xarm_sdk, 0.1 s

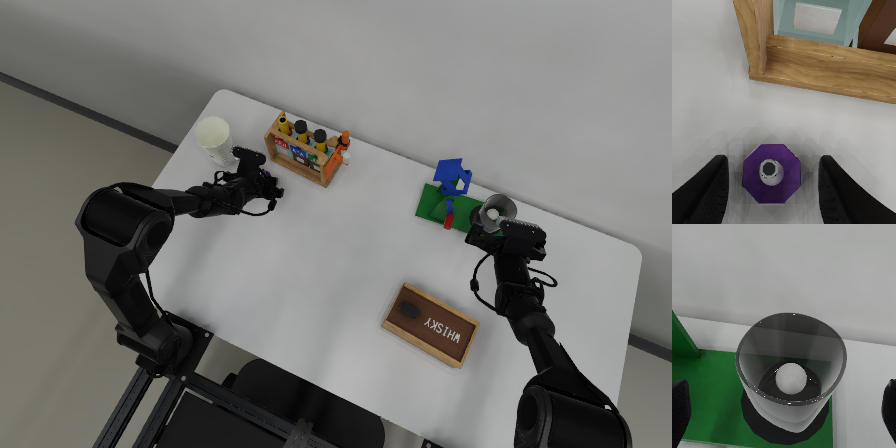R 508 -232 108, 84 16 -52, 18 -98 0, 99. L 423 322 26, 63 7 -77, 10 -99 0, 43. Camera 109 -19 869, 31 14 -94, 42 -91 0
right.set_servo_cartesian([507.9, -231.9, 108.0, 179.8, -59.0, 10.6])
right.set_gripper_position(841)
left.set_servo_cartesian([422.8, 322.0, 26.0, -179.6, -39.6, 5.6])
left.set_gripper_position(368)

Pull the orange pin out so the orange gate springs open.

right.set_servo_cartesian([507.9, -231.9, 107.8, 179.9, -59.0, 10.6])
right.set_gripper_position(850)
left.set_servo_cartesian([411.5, 319.8, 52.2, -179.5, -39.4, 5.4])
left.set_gripper_position(371)
